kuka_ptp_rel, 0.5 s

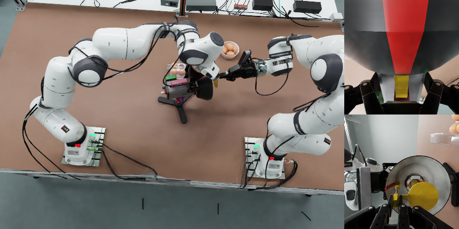R joints -25 8 29 -147 77 88 -64, 318 -221 268, -27 96 1, -1 1 -100, 15. L joints -36 36 -39 -80 21 92 -4, 269 -45 235, -7 26 -96, -96 -28 0, 75. Camera -302 10 1276, 36 1 -93, 6 -100 1

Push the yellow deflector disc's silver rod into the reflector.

R: PTP_REL {A1 0.17, A2 -0.15, A3 1.01, A4 -0.25, A5 1.03, A6 0.58, A7 -0.03}
R: GRIP(0.2)
L: GRIP(34.8)
